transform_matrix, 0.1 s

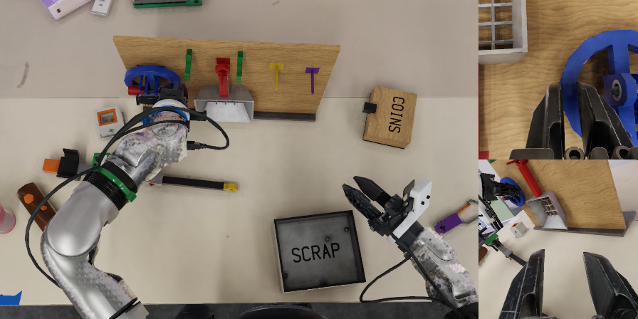R 279 -159 135, 72 69 -8, 57 -66 -49, 31. L 448 140 159, 80 -1 -60, 4 100 4, 12. Camera 72 33 959, 29 0 -96, 0 -100 0
right matrix: 0.395 0.571 0.720 0.279 -0.307 -0.657 0.689 -0.159 0.866 -0.493 -0.085 0.135; gripper: 0.031
left matrix: -0.602 0.036 0.798 0.448 0.051 0.999 -0.006 0.140 -0.797 0.037 -0.603 0.159; gripper: 0.012

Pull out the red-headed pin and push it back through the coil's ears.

right matrix: 0.396 0.571 0.719 0.279 -0.306 -0.657 0.689 -0.159 0.866 -0.493 -0.085 0.135; gripper: 0.032
left matrix: -0.599 0.036 0.800 0.448 0.051 0.999 -0.007 0.141 -0.799 0.037 -0.600 0.157; gripper: 0.000
